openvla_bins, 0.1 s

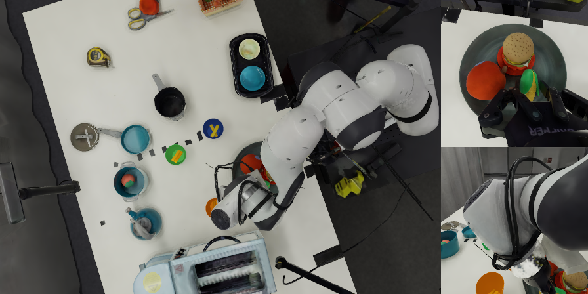R 149 154 1324, 44 -17 88, 48 87 -7, 52. Camera 1369, 0 -8 -100

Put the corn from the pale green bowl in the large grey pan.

132 124 110 123 119 128 150
